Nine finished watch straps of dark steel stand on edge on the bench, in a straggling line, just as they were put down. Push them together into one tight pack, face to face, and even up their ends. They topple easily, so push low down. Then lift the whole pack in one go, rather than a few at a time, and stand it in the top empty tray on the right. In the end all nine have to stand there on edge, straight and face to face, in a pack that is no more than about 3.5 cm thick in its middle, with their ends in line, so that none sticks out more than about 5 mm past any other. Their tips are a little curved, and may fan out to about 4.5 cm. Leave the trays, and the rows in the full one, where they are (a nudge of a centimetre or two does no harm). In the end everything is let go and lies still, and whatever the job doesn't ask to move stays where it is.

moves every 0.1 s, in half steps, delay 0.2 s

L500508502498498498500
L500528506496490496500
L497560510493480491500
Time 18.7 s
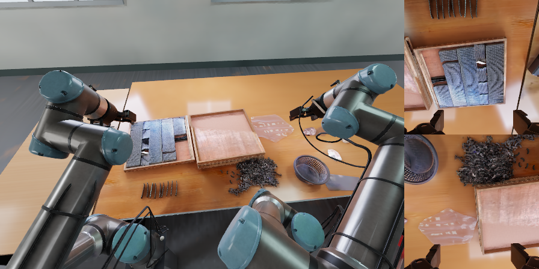C550 R601631380493589545400496493087 L421626370499587549400502496088

L495600514487466485500
L491640513481452479500
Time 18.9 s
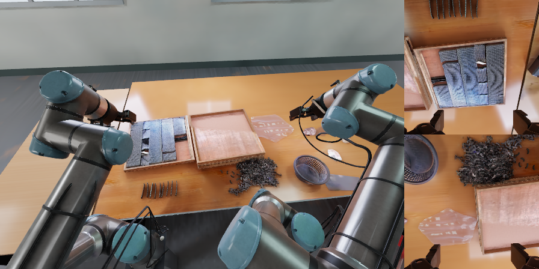C550 R601631380493589545400496493087 L421627371499588548400502494088

L487678511476438474500
L482712501472426472500
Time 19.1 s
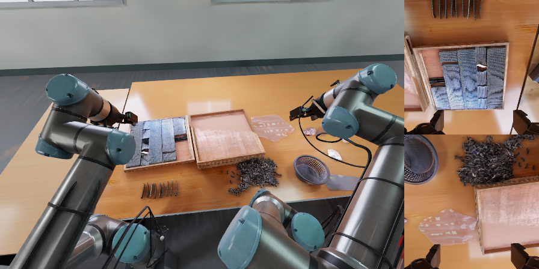C550 R601631380493589545400496493087 L420632371499589546401505488088

L475738486468416470500
L470754468466408470500
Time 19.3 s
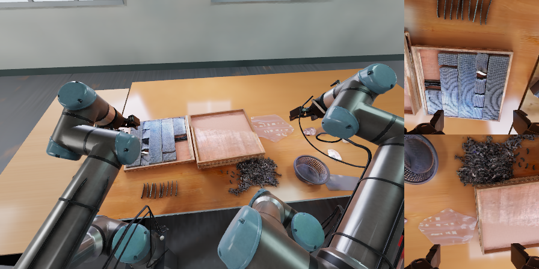C550 R601631380493589545400496493087 L419645373498591540405510472088

L476698468474428476500
L473702450473424478500
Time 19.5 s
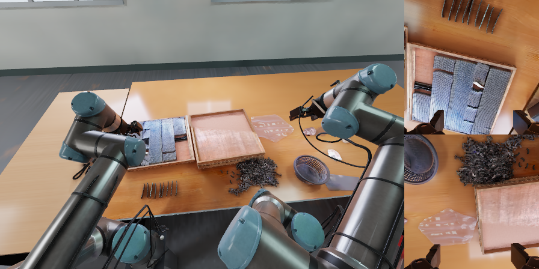C550 R601631380493589545400496493087 L418660372497594534412514455088

L472704434471420480500
L470718414469412480500
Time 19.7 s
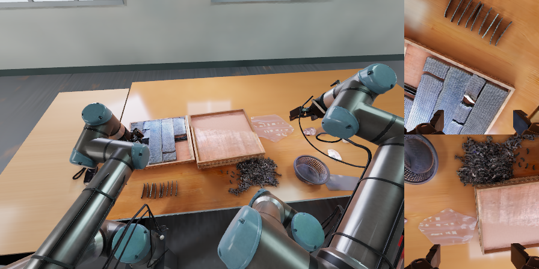C550 R601631380493589545400496493087 L417670370497596529419515443088

L469720396467408482500
L470710384467408484500
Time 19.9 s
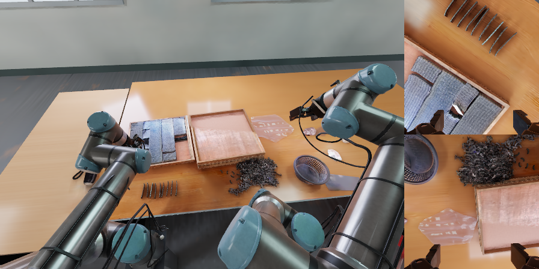C550 R601631380493589545400496493087 L415682367497597523430514430088

L474688378471414486500
L478660384473424490500
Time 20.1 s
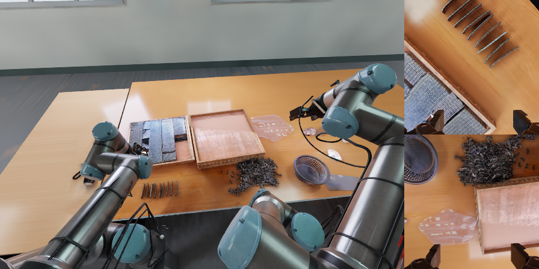C550 R601631380493589545400496493087 L413699360498599514449511415088

L483626399478438493500
L487590423484454495500
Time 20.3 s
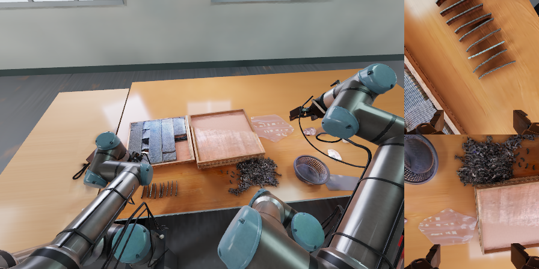C550 R601631380493589545400496493087 L411707354498600509462507408088

L493558449490470497500
L496532470494484500500
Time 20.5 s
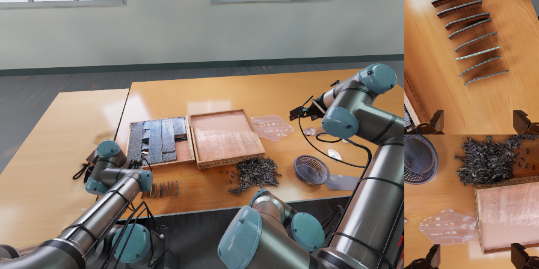C550 R601631380493589545400496493087 L410717346499600503478503403088

L499518484496492500500
L499508492
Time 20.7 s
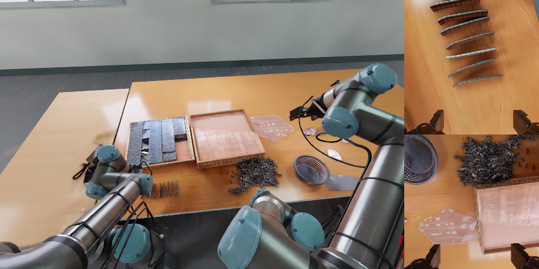C550 R601631380493589545400496493087 L410720344500600501482501402088

L500504496
hold
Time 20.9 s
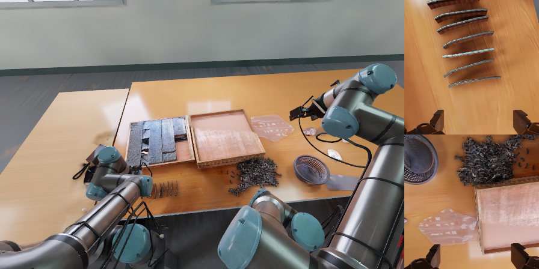C550 R601631380493589545400496493087 L410721343500600500484500401088

hold
hold
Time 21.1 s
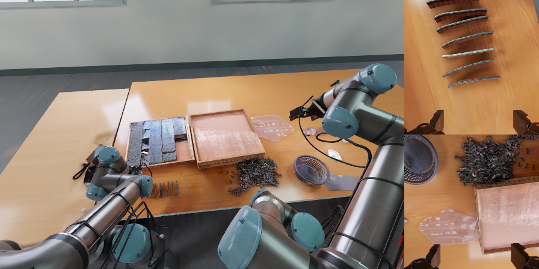C550 R601631380493589545400496493087 L410721343500600500485500401088

hold
L502510498500502500467
L506518498500502500467
L508528499500502500467
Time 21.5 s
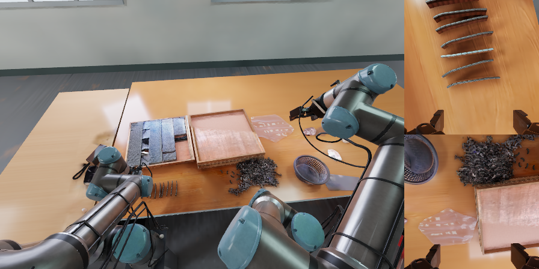C550 R601631380493589545400496493087 L410721342500600500485500401088

L508536499
L508540499502502500481
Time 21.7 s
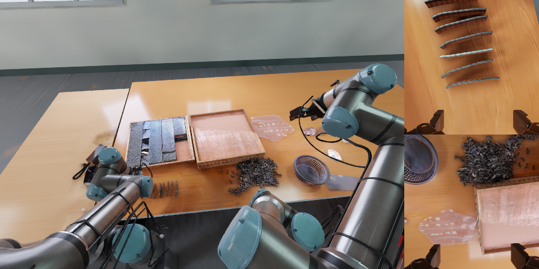C550 R601631380493589545400496493087 L410723342500600500484500401073

L506542498
L508538501
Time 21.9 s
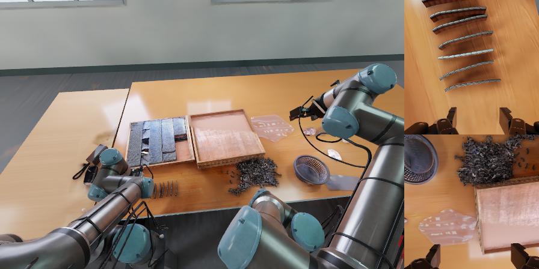C550 R601631380493589545400496493087 L410724342500600500484499401056

L508534501
L510526503
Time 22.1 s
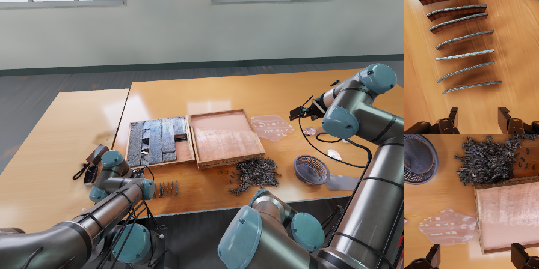C550 R601631380493589545400496493087 L411728342500600500484500401055

L512520503
L514512503
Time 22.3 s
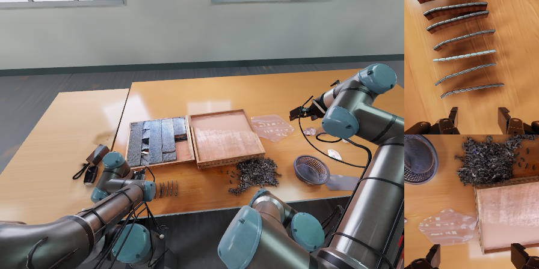C550 R601631380493589545400496493087 L411730342500600500484500401055

L516506503
L518504503
